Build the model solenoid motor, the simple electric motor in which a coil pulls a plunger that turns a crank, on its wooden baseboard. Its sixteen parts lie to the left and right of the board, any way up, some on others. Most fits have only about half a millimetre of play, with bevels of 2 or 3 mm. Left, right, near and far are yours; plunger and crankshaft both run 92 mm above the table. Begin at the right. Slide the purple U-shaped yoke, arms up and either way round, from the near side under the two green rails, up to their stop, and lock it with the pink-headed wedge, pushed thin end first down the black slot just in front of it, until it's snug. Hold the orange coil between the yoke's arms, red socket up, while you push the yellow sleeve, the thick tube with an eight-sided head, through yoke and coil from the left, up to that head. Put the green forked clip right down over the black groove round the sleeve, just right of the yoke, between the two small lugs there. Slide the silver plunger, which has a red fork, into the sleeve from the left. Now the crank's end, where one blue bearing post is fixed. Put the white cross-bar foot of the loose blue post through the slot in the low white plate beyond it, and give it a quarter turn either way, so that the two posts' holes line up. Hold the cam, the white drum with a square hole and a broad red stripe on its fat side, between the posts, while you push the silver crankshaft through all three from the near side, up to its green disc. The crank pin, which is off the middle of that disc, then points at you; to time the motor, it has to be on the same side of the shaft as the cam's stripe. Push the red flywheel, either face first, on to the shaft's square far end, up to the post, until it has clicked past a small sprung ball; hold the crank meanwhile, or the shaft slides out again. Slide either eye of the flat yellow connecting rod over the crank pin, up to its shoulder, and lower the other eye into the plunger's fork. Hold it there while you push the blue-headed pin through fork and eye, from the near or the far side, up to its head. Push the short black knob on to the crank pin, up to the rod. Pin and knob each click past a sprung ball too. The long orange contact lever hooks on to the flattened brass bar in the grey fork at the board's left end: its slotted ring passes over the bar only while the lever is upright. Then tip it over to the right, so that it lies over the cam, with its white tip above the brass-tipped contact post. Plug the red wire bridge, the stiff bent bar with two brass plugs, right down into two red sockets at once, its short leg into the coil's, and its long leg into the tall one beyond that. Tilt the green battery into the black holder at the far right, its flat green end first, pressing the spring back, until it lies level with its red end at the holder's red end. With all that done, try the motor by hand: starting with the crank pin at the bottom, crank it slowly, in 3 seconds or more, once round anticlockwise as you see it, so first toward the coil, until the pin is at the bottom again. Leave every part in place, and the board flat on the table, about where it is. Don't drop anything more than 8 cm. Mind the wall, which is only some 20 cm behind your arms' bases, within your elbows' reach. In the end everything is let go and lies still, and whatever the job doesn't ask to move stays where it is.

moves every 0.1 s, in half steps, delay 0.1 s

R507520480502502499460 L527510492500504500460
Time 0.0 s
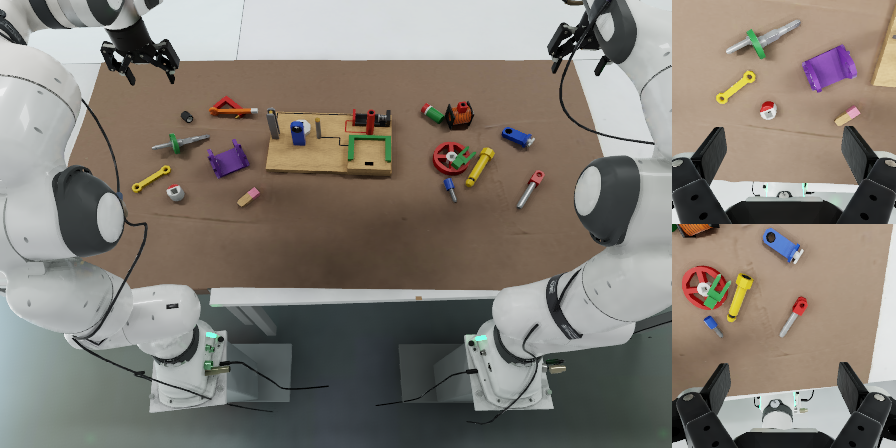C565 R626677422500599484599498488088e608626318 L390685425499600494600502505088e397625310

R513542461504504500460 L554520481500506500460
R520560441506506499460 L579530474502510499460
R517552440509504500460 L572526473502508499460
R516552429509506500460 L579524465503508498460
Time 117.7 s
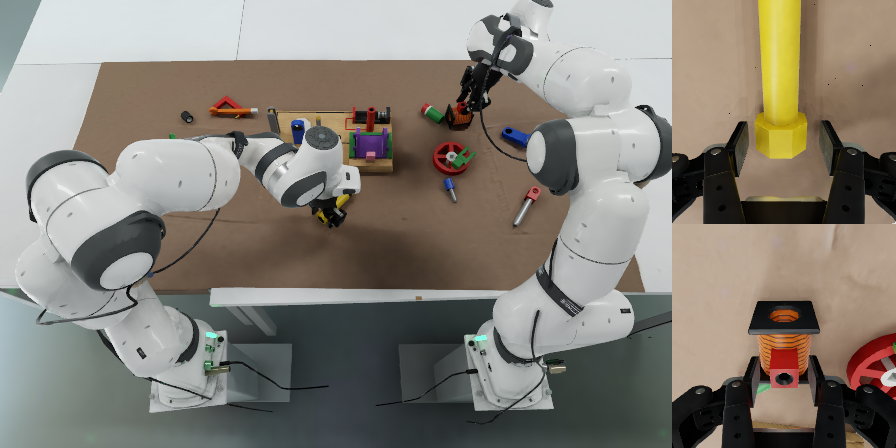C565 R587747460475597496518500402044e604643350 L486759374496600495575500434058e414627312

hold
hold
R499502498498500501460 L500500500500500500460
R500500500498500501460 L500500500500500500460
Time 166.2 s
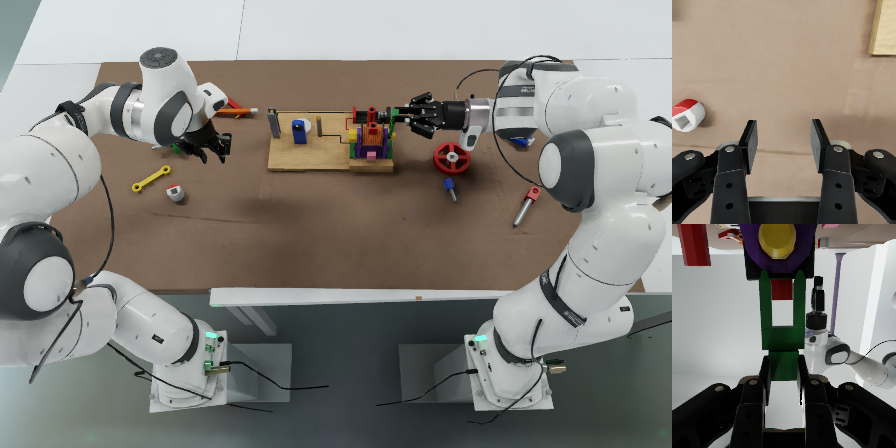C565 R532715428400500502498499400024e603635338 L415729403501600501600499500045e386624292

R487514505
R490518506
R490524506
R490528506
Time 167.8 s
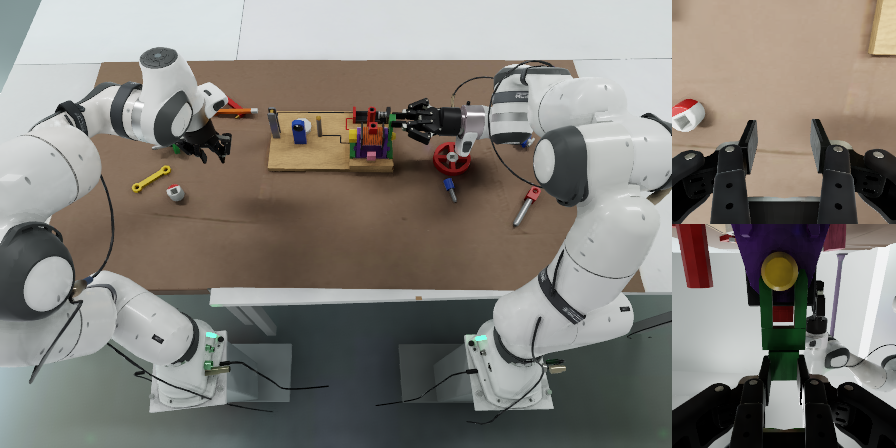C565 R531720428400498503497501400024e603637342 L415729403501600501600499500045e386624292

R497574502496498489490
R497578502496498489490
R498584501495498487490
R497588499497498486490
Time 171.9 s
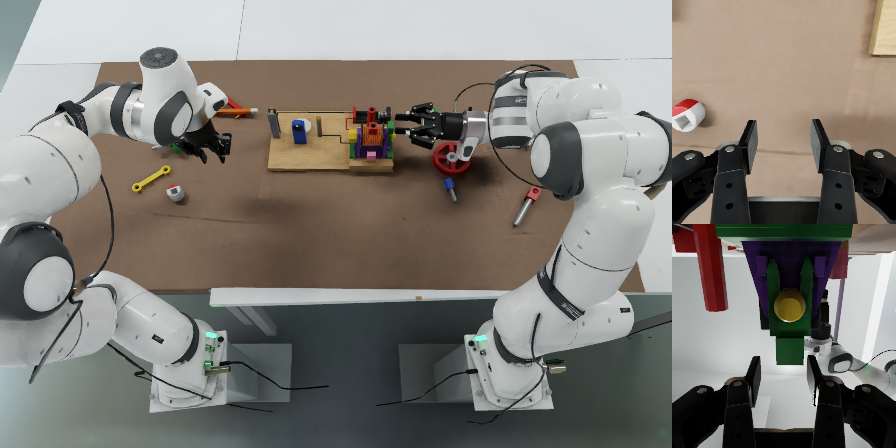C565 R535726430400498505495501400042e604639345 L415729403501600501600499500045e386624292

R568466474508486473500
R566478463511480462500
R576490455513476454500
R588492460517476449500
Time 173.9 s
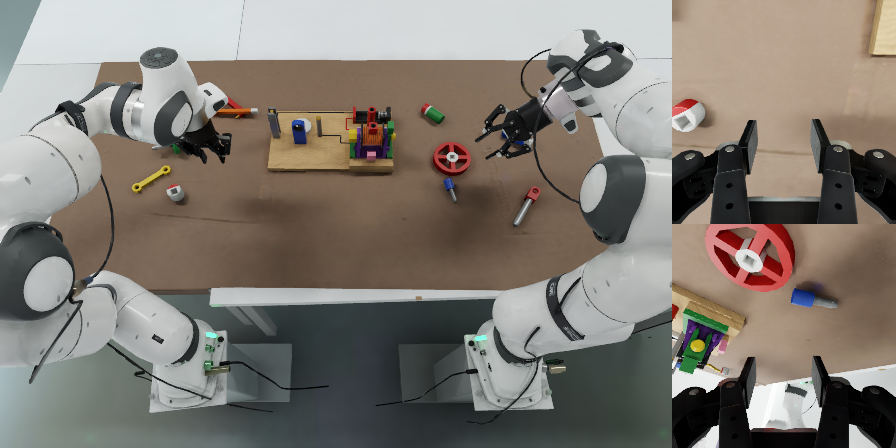C565 R590727408433572482548522415050e610625316 L415729403501600501600499500045e386624292

R590518457522484461500
R580516462519486464500
R582516461521484463500
R587518459522482461500
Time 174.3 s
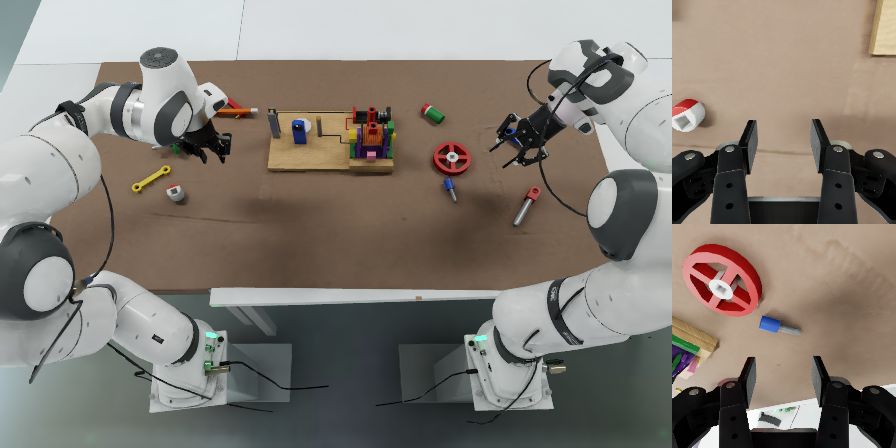C565 R601731403447583483557521421050e610624309 L415729403501600501600499500045e386624292

R575514465520486466500
R576518464521484463500
R583520463522482458500
R566514470520486466500
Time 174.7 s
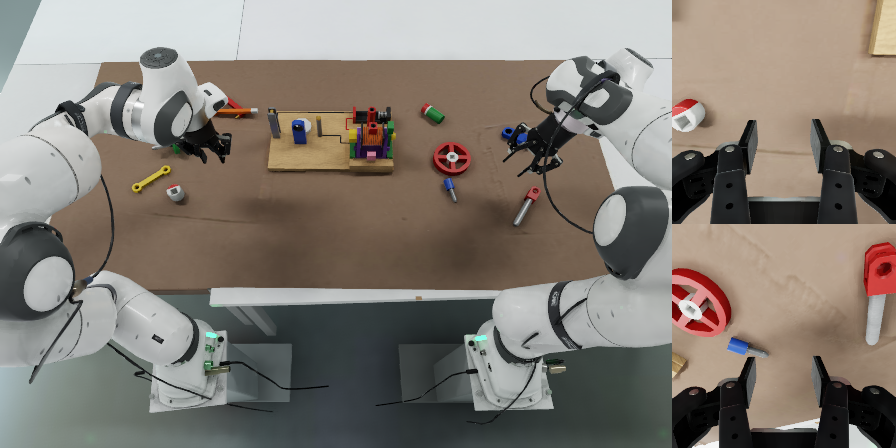C565 R611735398462591486566517427050e610623302 L415729403501600501600499500045e386624292

R566516470521484463500
R570520470523482460500
R576526472527478453500
R570526473528478455500
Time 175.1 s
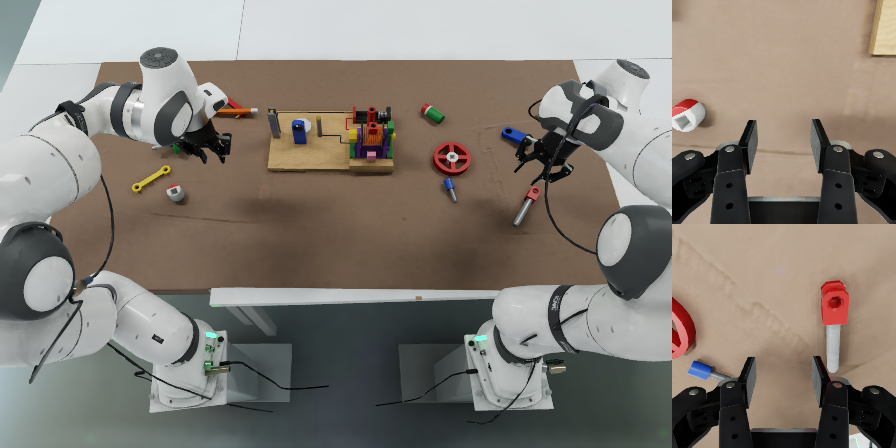C565 R620740395479597492575511434050e609623295 L415729403501600501600499500045e386624292

R554516477523482464500
R540512482518488471500
R534508490517490477500
R532508496515492478500
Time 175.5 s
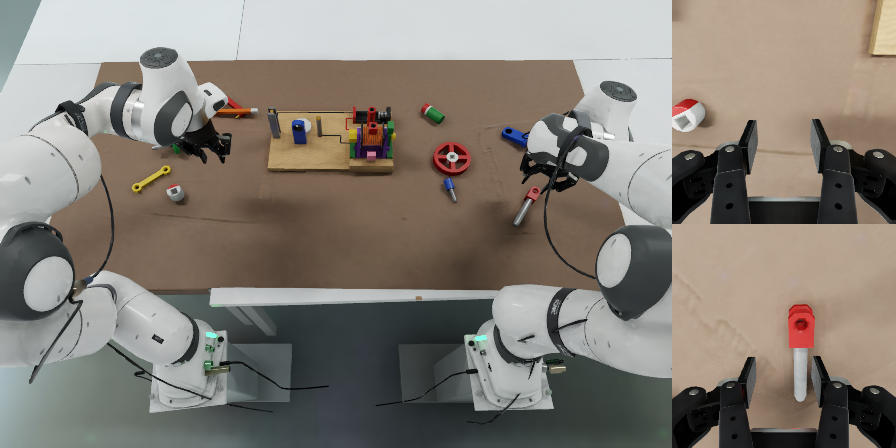C565 R626745391494600499581504442050e607623289 L415729403501600501600499500045e386624292

R527506499513494482500
R522506502510498485500
R518502504509500488500
R516502507509500491500
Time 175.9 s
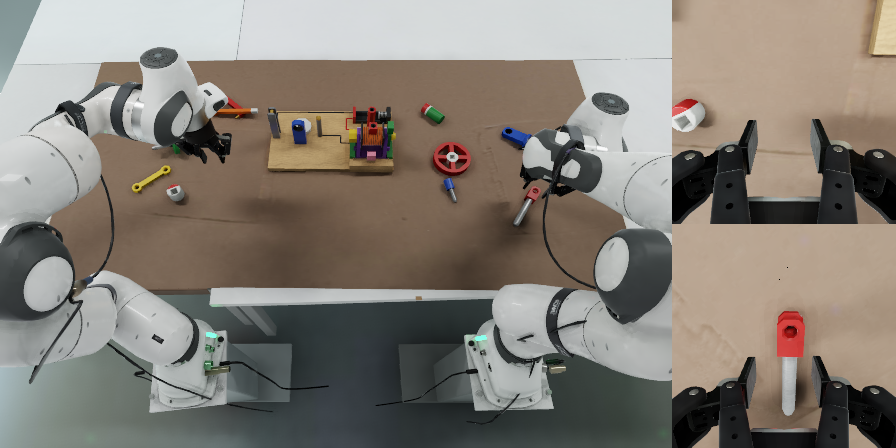C565 R629749390500600502584501445050e607623288 L415729403501600501600499500045e386624292

R516504507507502492500
R515502510507502492500
R515498510507502492500
R516496512505502493500
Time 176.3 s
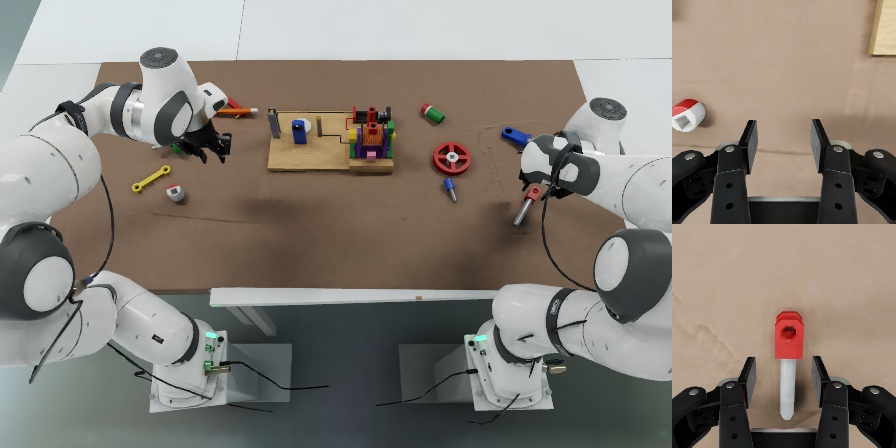C565 R629751389500600503584502445050e606623288 L415729403501600501600499500045e386624292

R516494512504502491500
R517492514504502491500
R517492514504502491500
R513494511503502494500
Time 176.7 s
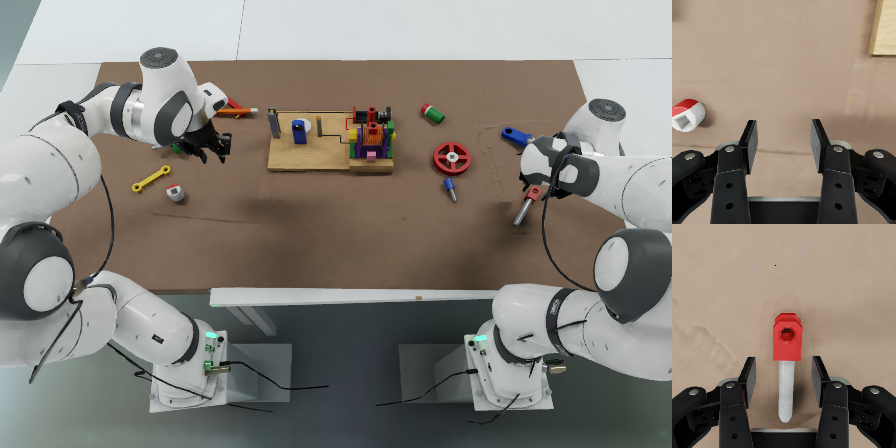C565 R629751389501600503584501446050e606623288 L415729403501600501600499500045e386624292

R507494508
R503496505
R502496503
R502498503
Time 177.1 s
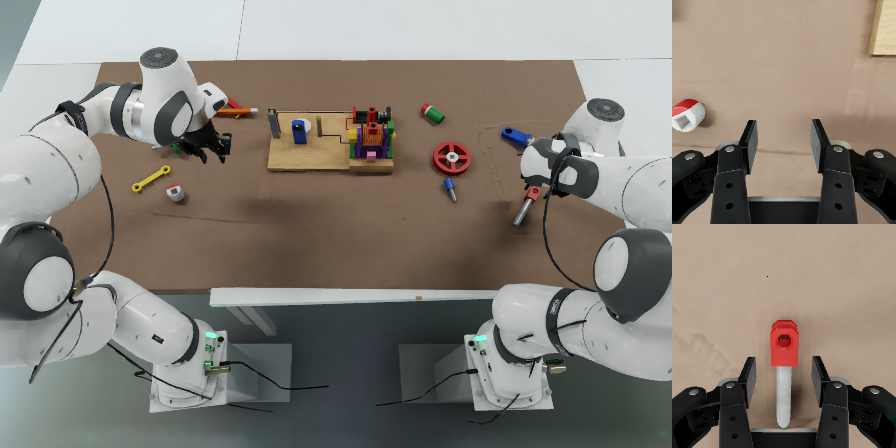C565 R630750390504600505583500445050e606623288 L415729403501600501600499500045e386624292

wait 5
R500518500
R500530500
R500542500
R500540500
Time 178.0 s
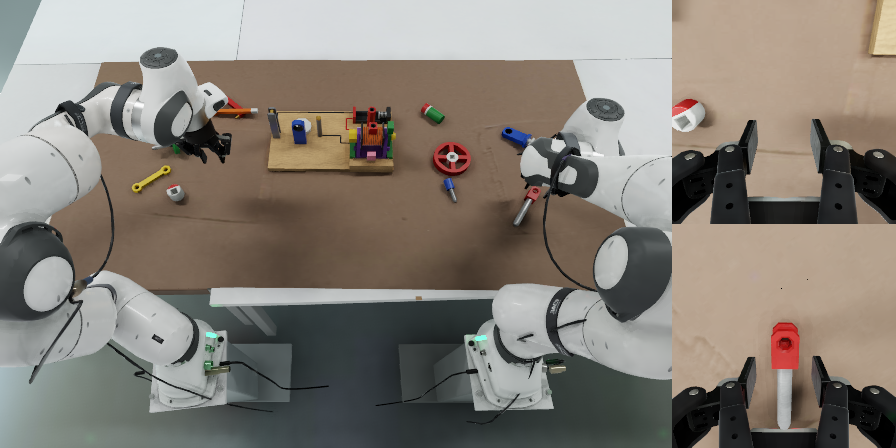C565 R631751391504600505583500445050e607623289 L415729403501600501600499500045e386624292

R499540498
R500534500
R499530498
R501530497
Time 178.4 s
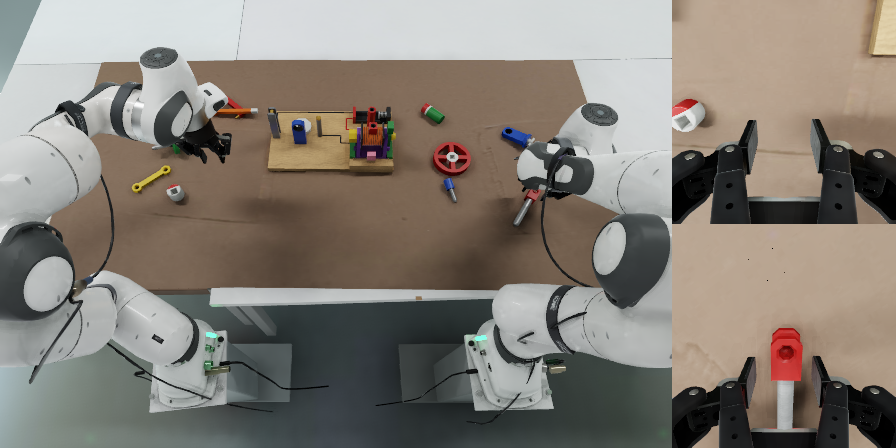C565 R631755391504600505584499445050e607623293 L415729403501600501600499500045e386624292

R501528497
R501530497
R501526497
R500520496
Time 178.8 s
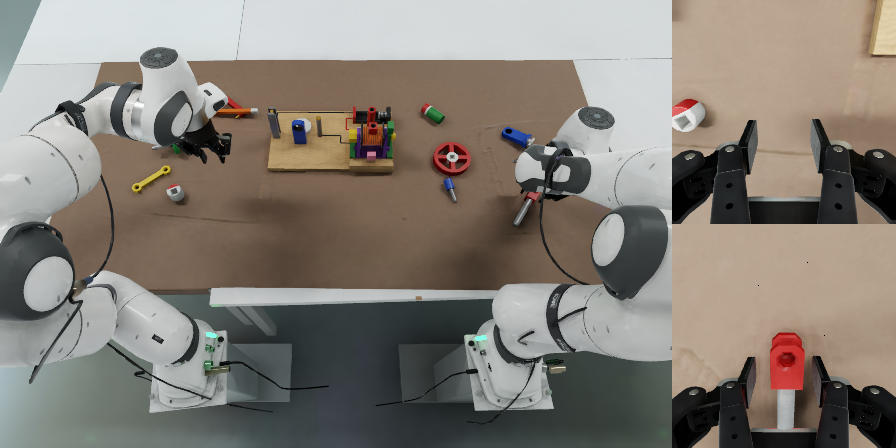C565 R631758392504600505584499445050e607623296 L415729403501600501600499500045e386624292

R500514496
R500510496
R500508496
R500508496
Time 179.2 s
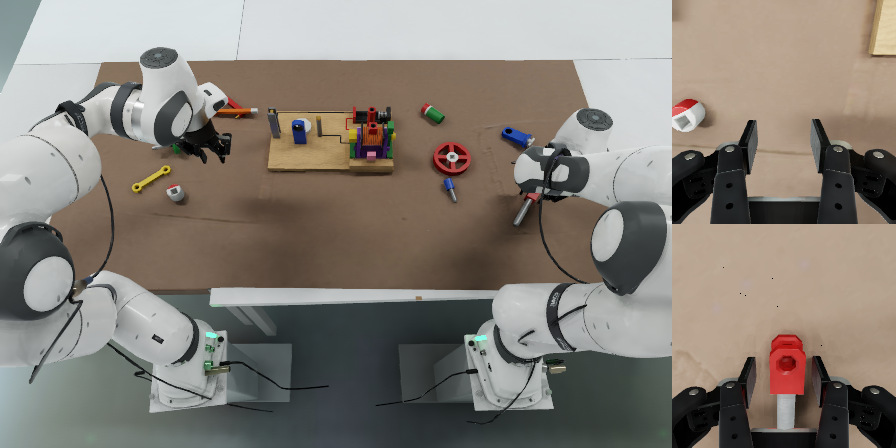C565 R631759392504600504584499445050e608623297 L415729403501600501600499500045e386624292

R500506496
R501506497
hold
hold
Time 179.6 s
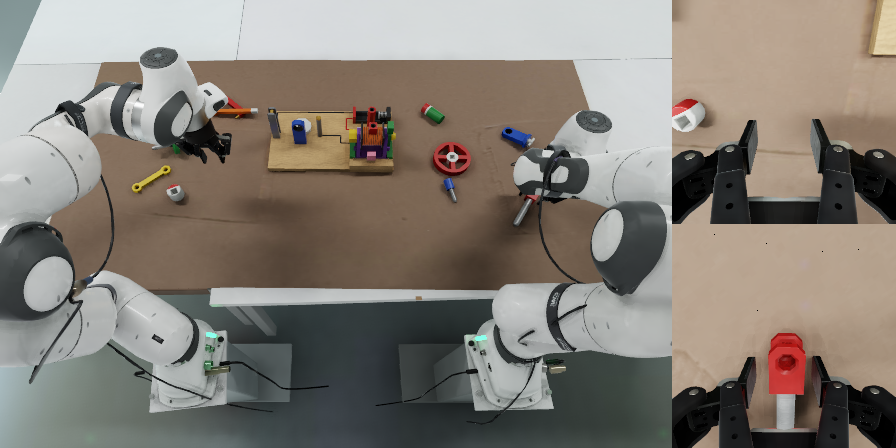C565 R631760391504600505583499445050e608623298 L415729403501600501600499500045e386624292

hold
R501500502500500500460
R501498502500500500460
R500498500500498500460
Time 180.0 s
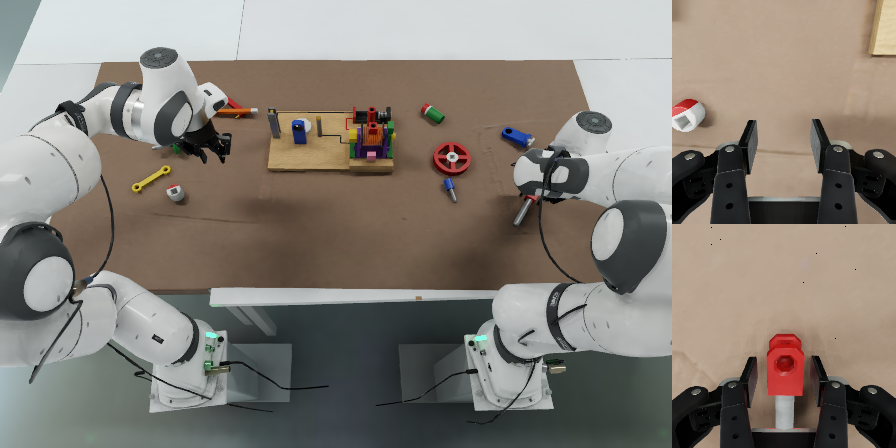C565 R631761391504600505583500445039e608623298 L415729403501600501600499500045e386624292

R500498500500498500469
R500498500500498500473
R498498501500498500473
R498498501500500500473
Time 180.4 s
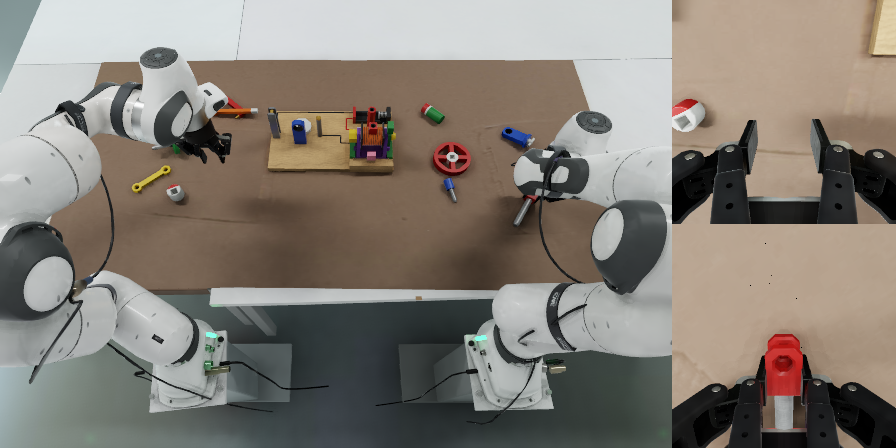C565 R631761391504600505583499445027e608623298 L415729403501600501600499500045e386624292

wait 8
R498498501500500500523
R498498501500500500523
R498498501500500500523
R498498501500500500514
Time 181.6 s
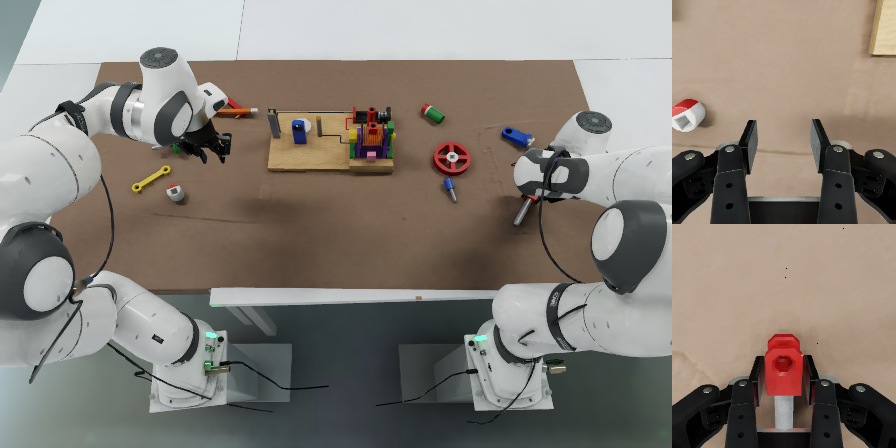C565 R631761391504600505583499445043e608623298 L415729403501600501600499500045e386624292

hold
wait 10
R499476498
R498454497
R498434497500494500500
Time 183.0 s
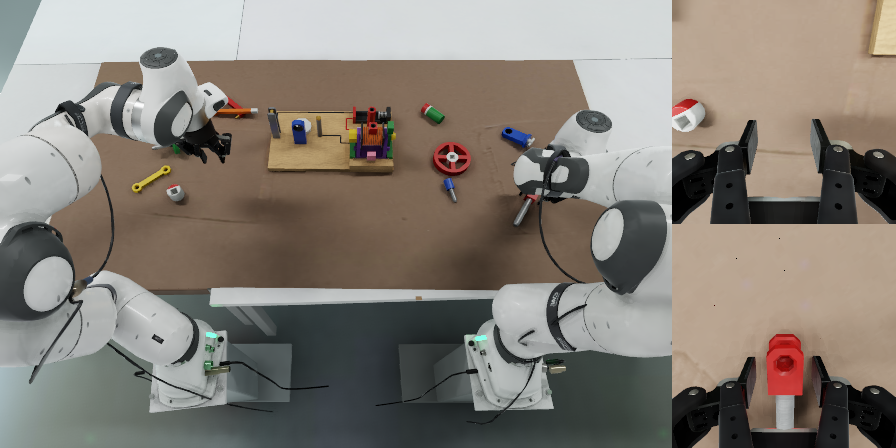C565 R631760391504600504583499445050e608623297 L415729403501600501600499500045e386624292

R497420495502490499500
R496436493503474498500
R497456490505458497500
R497478490503446496500
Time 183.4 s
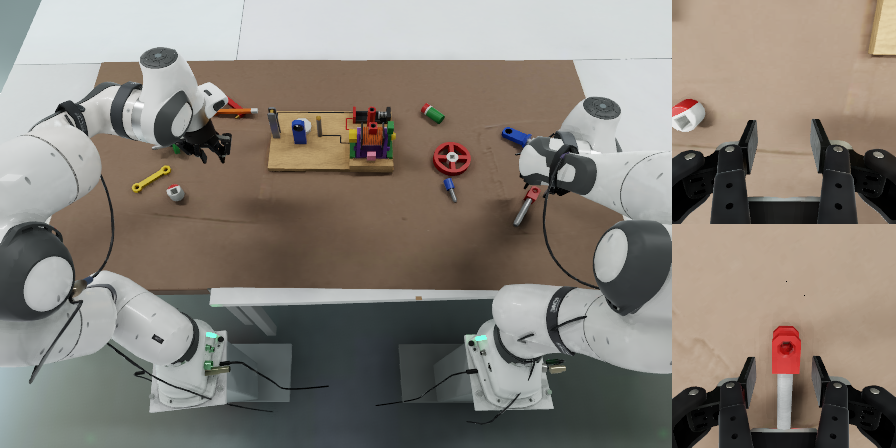C565 R631751392504600504585498447050e607623291 L415729403501600501600499500045e386624292

R498492488503442496500
R499500487500440496500
R499500487500440496500
R499498489503440496500
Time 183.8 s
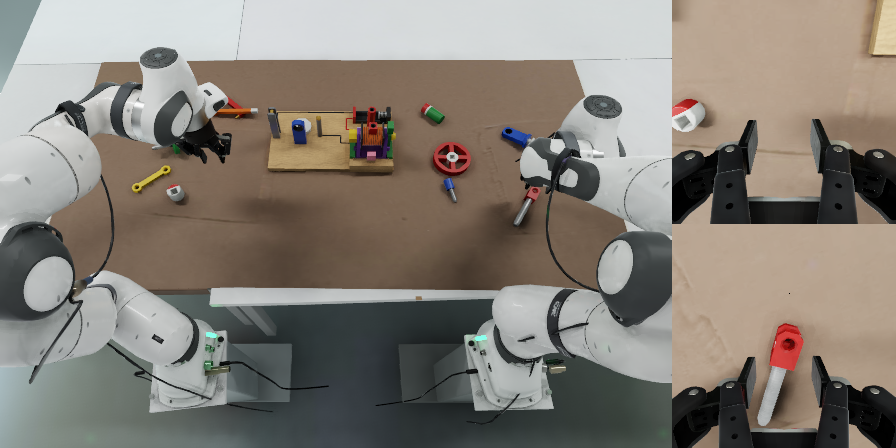C565 R630748392506600505595496470050e607623287 L415729403501600501600499500045e386624292

R497496490503440496500
R498494492504438495500
R498494492504438495500
R496494493504438495500
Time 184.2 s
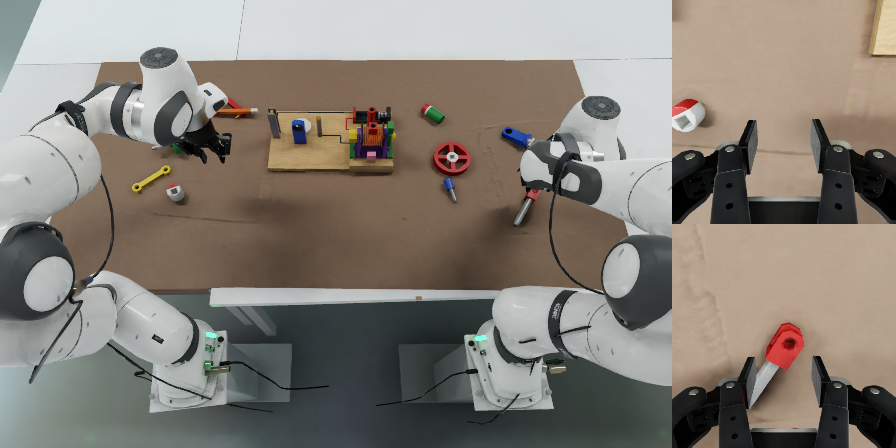C565 R631748391507600506600493501050e609624286 L415729403501600501600499500045e386624292

R495496491504440495500
R495496491504440495500
R495496491504438495500
R496496493503438494500
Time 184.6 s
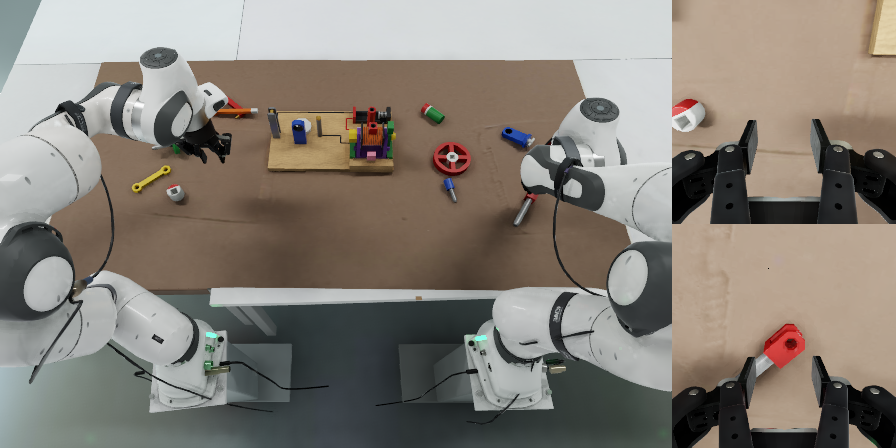C565 R631747391509599507595489529050e610624284 L415729403501600501600499500045e386624292

R496496493503438494500
R494496494503440494500
R493496492502440495500
R493496492502440495500
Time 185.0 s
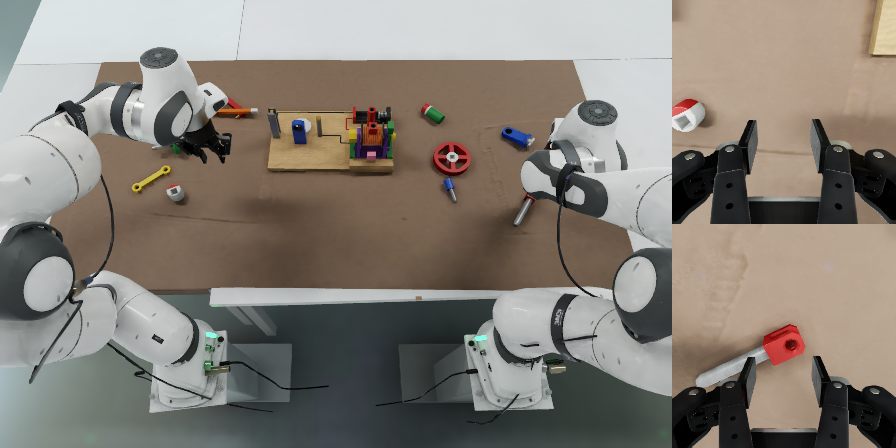C565 R631747391511599509585486551050e611624282 L415729403501600501600499500045e386624292

R495494491502438495500
R495494491503438494500
R493496492503438494500
R493496492503438494500
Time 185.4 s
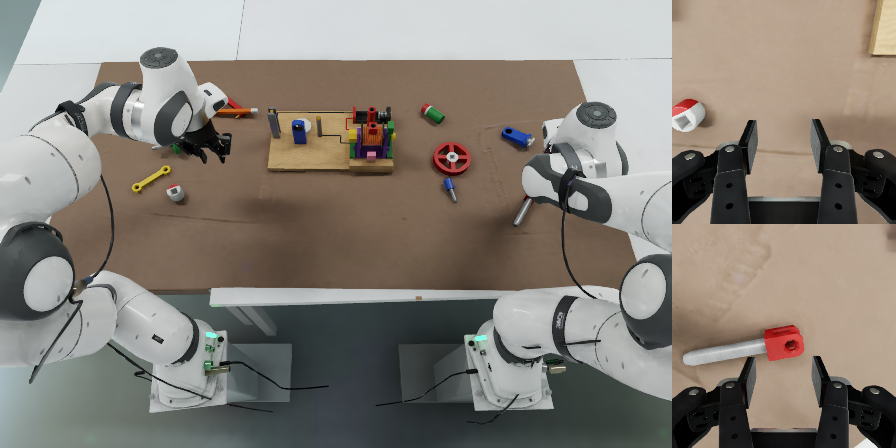C565 R631746391512599511564484575050e613625280 L415729403501600501600499500045e386624292

R492496493502438495500
R493496492501440493500
R493496492501440493500
R492496493501440493500
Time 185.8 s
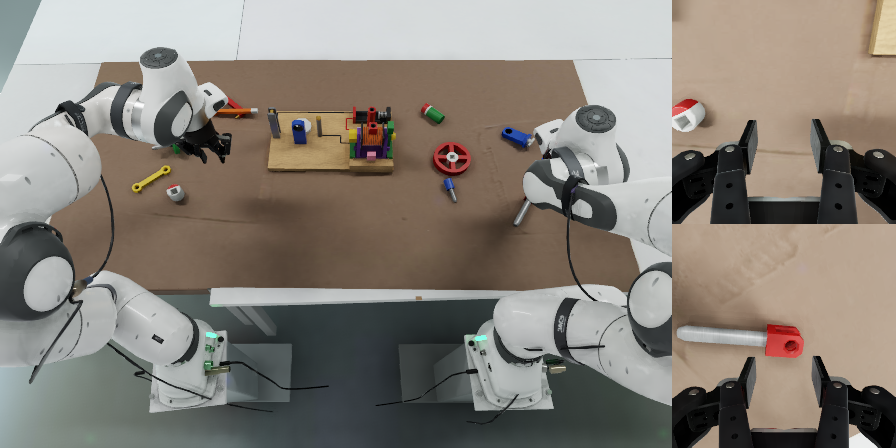C565 R631745391514598513540483590050e615625278 L415729403501600501600499500045e386624292

R492496493501438493500
R492496493501438493500
R492496493502438492500
R492496493502440492500
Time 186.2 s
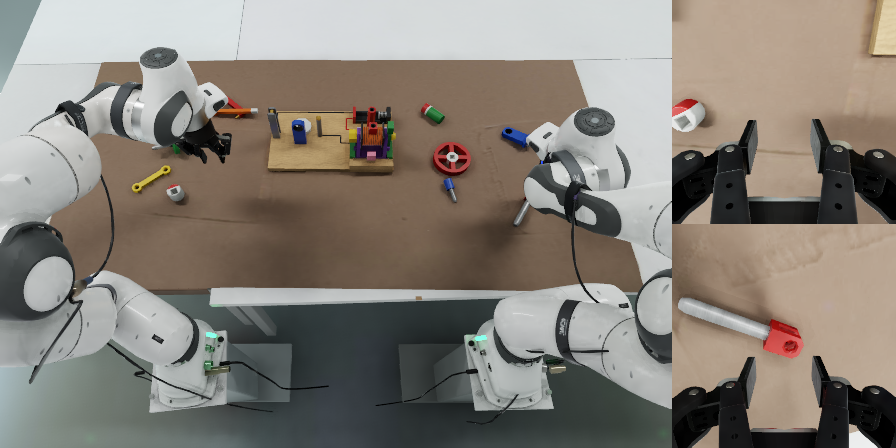C565 R631745391515598515512483598050e617626276 L415729403501600501600499500045e386624292

R491498491500440491500e531516462
R491498491500440491500e534518463
R489498492500438491500
R488496491498438492500
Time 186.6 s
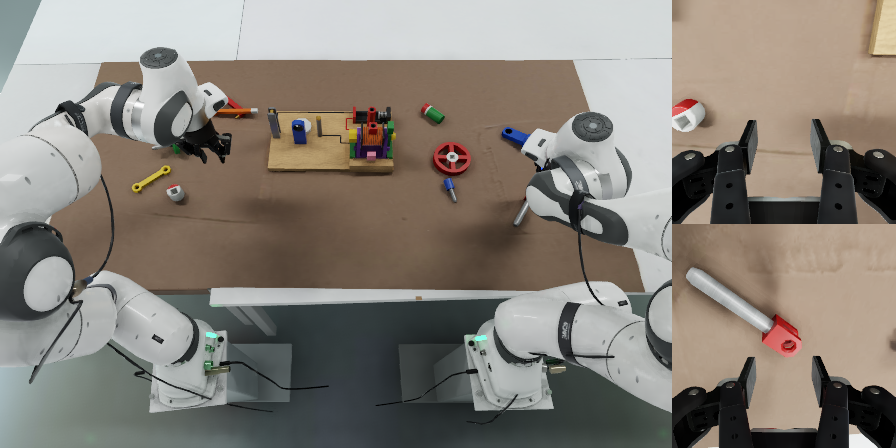C565 R631745391517597518484485598050e620627274 L415729403501600501600499500045e386624292

R490496490500438491500
R491496491499440489500
R491496491499440489500
R489498492499440489500
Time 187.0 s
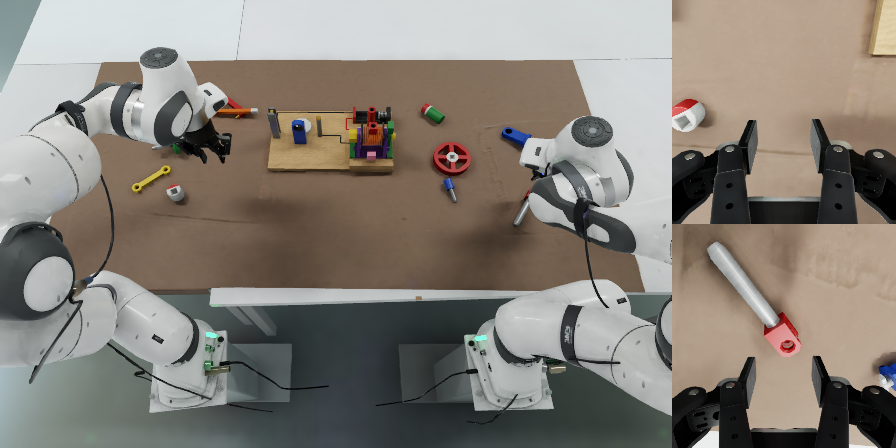C565 R631744391518596520457489590050e623629271 L415729403501600501600499500045e386624292

R489498492497440490500
R489498492497440490500
R490498494497440490500
R493506495499442489500
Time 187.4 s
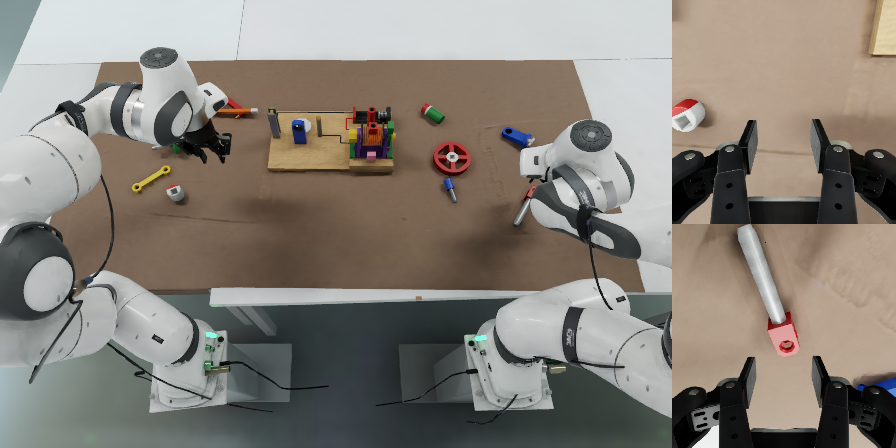C565 R631744391519596522437495577050e625630270 L415729403501600501600499500045e386624292

R494514497498448492500e531514485
R492514498500460496500e528512489
R490516499500474500500
R491516500503482501500
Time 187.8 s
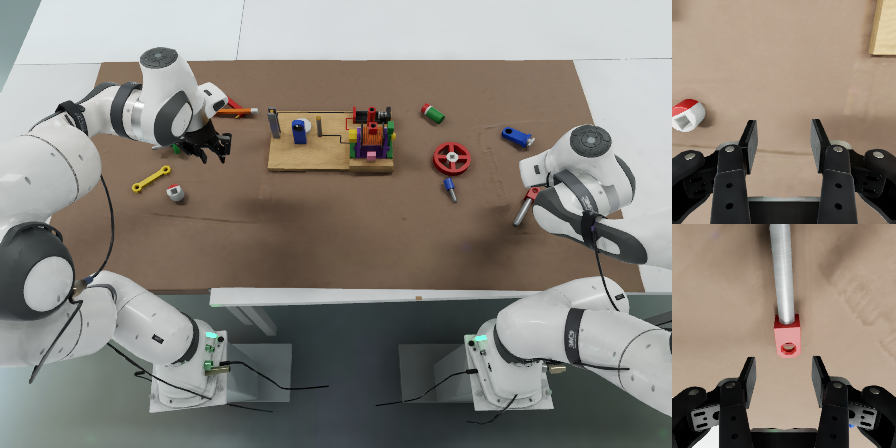C565 R632746391520595524420501560050e628631270 L415729403501600501600499500045e386624292

R494516501503488501500
R497520502501490502500
R497520502501492502500
R499518503500492500500
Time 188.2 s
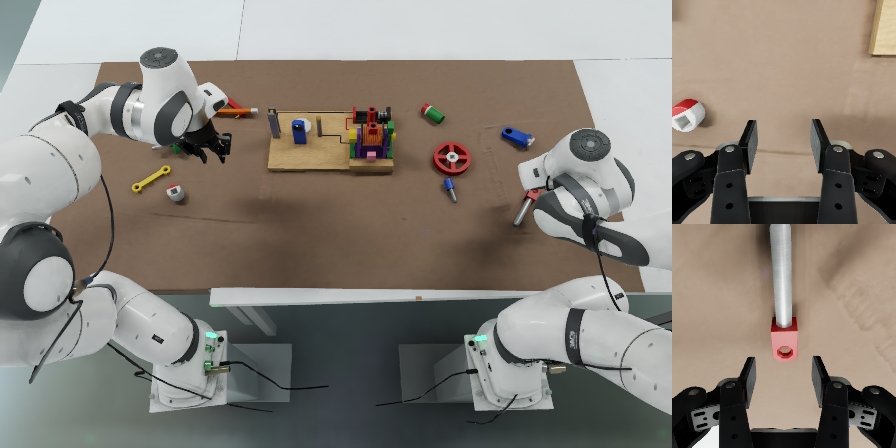C565 R631747391518595526418500558050e629631270 L415729403501600501600499500045e386624292

R499516503500492500500
R498516501498492501500
R500514500498494501500
R500514500498494501500
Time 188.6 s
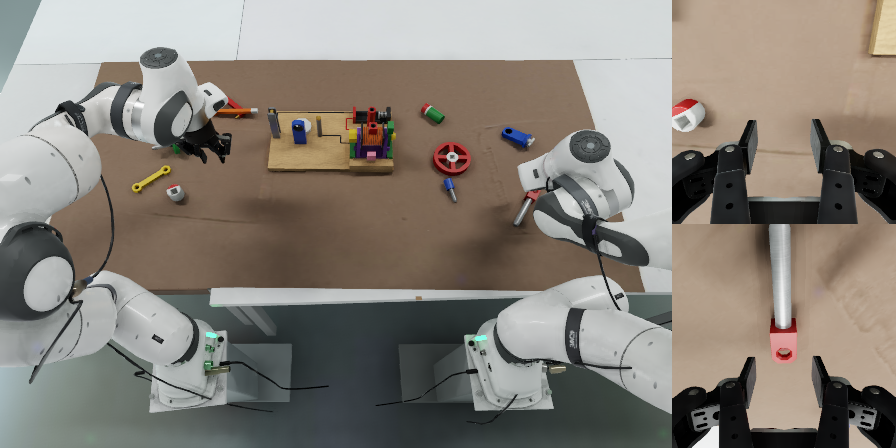C565 R631748391518595526418500557050e629630271 L415729403501600501600499500045e386624292

R500512500500494500500
R500508500
R503504501
hold
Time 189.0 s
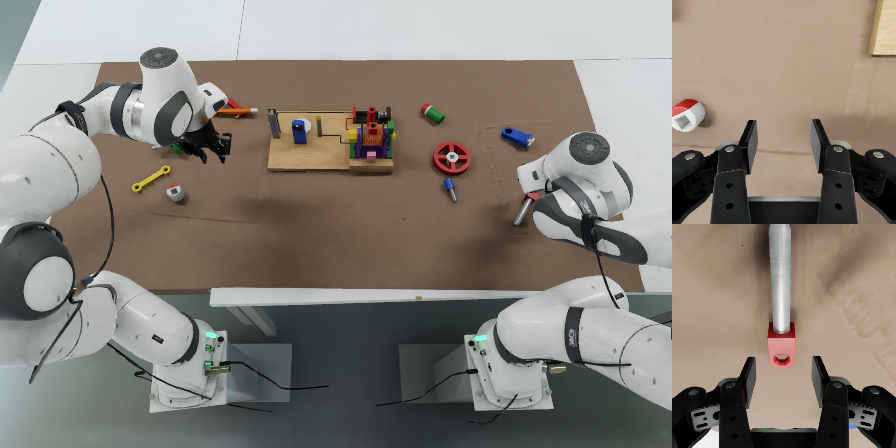C565 R630749391517595527417500555050e629630272 L415729403501600501600499500045e386624292

R504498500
R504496500
R504496500
R504496500
hold
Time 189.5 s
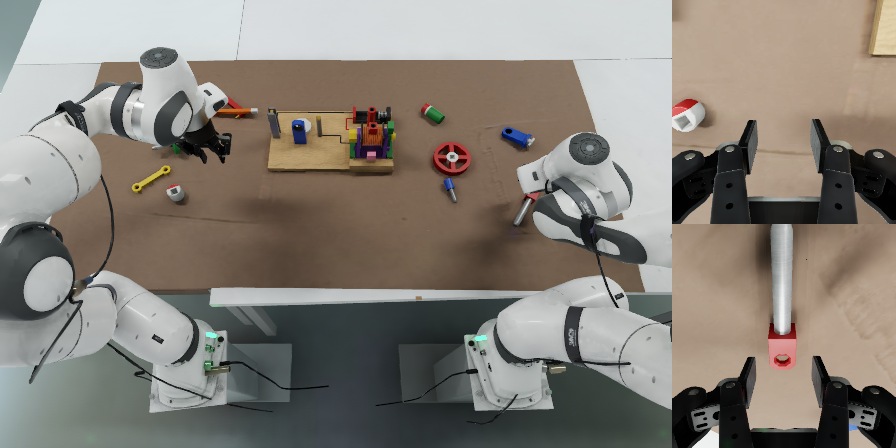C565 R631750391517595527416500555050e629630272 L415729403501600501600499500045e386624292

hold
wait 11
R502514503
R505526509
R508538510
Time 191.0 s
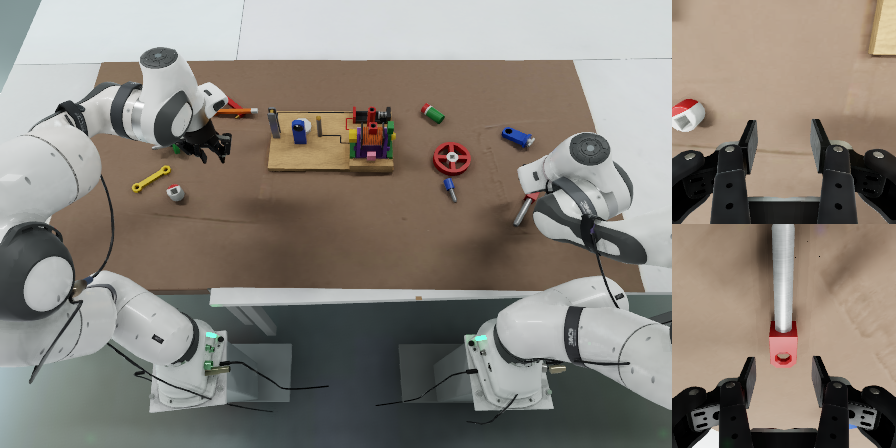C565 R631749391517595527416500555050e628630272 L415729403501600501600499500045e386624292

R507542505
R507546505496504500500
R507546505496506500500
R508542507496506500500
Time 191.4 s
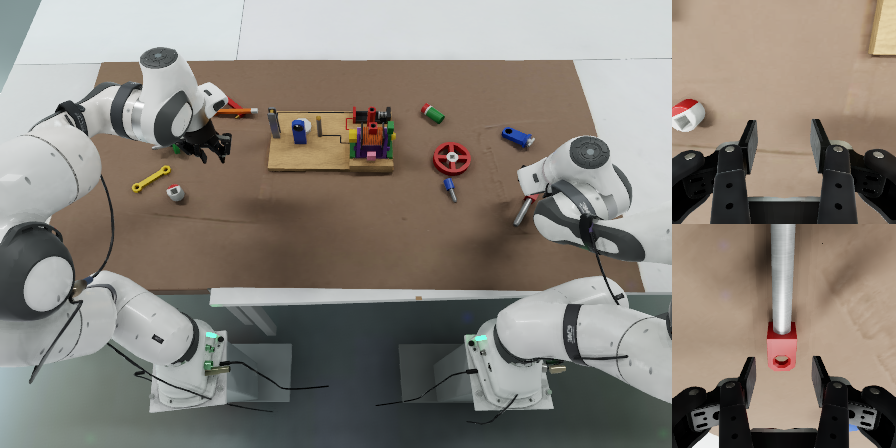C565 R631752392516594529415499553050e627628276 L415729403501600501600499500045e386624292

R511540508497506499500
R512538509496506497500
R513536511496506497500
R512532509496506497500e494490558
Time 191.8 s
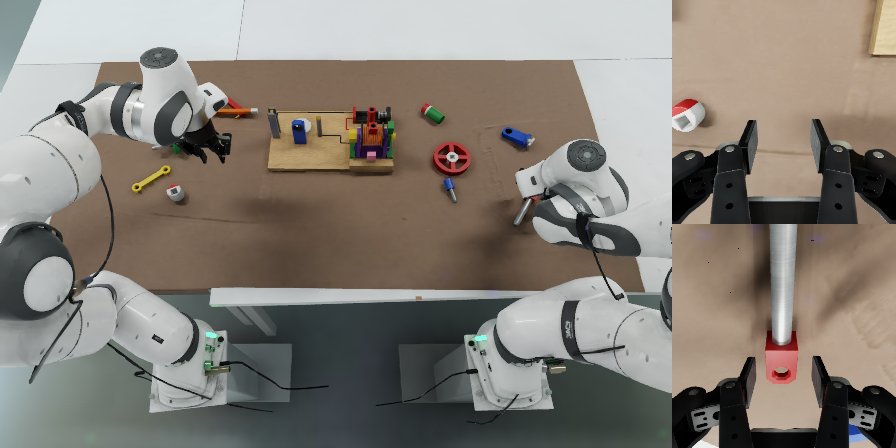C565 R631755393516595528415499553050e626627281 L415729403501600501600499500045e386624292

R510526510497506499500e498492549
R508522510497506499500
R503516510497506499500
R501514511497506499500
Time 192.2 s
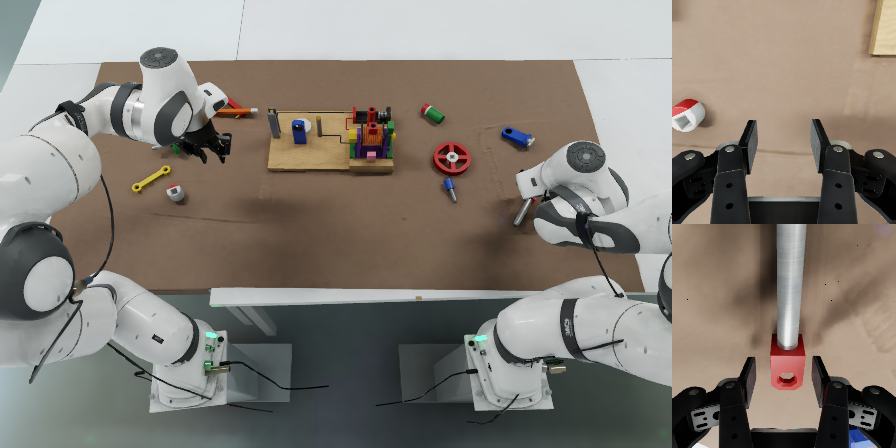C565 R633757393516595528415499553050e626626284 L415729403501600501600499500045e386624292

R500514509497506499500
R500514509497506499500
R500514509
R501512506
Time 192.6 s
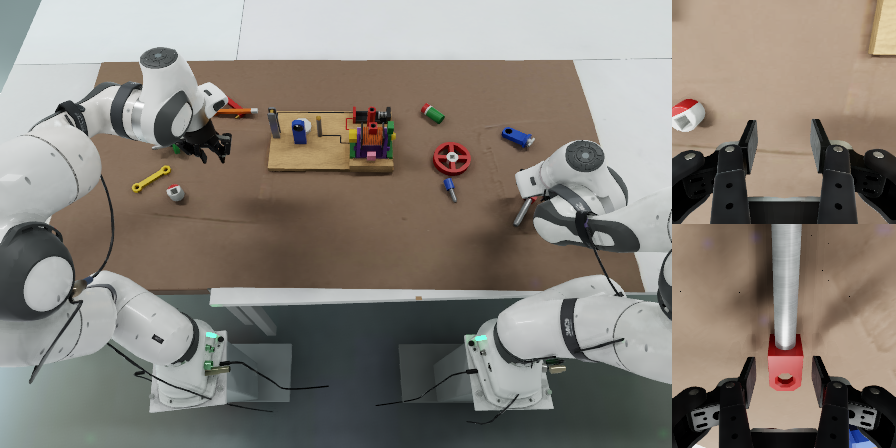C565 R633758393517595527416499555050e626626285 L415729403501600501600499500045e386624292

R503508505
R501504502
R502500499
R499496498
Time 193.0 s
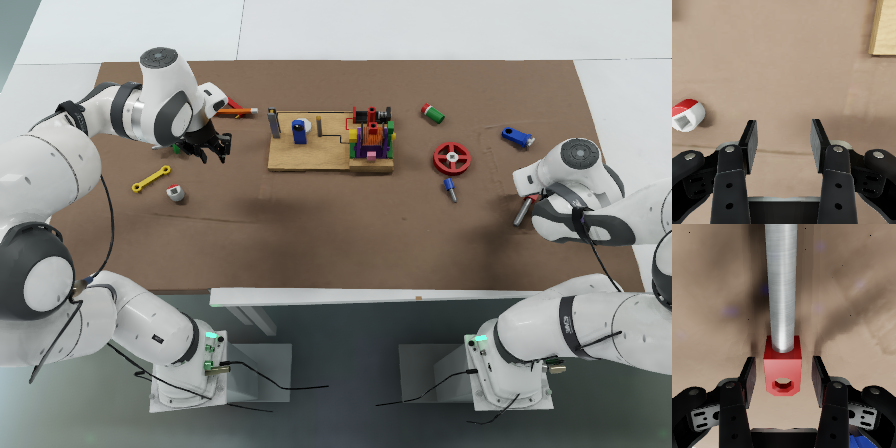C565 R633760394518595526417501556050e625625289 L415729403501600501600499500045e386624292

R498496497
R498494497
R498494497
R498496497
R498496497
R498496497
R498496497
R498496497
R498496497
R498498497
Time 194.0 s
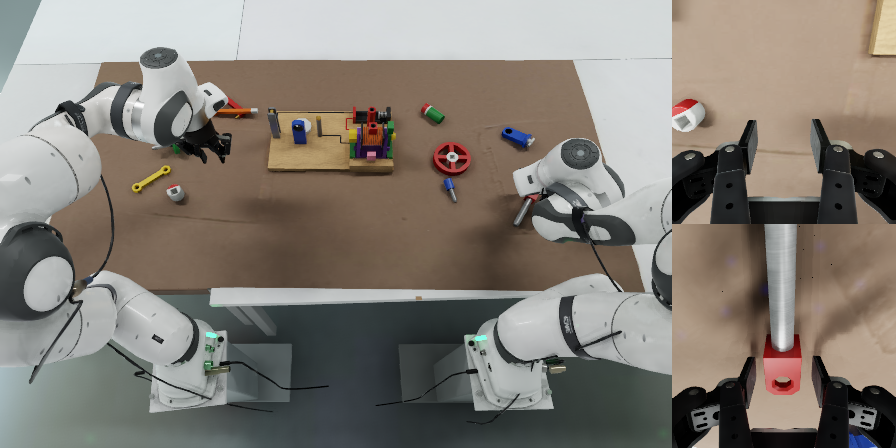C565 R633759394518595526417500555050e625625289 L415729403501600501600499500045e386624292

R499500494
R501500493
R502500495
hold
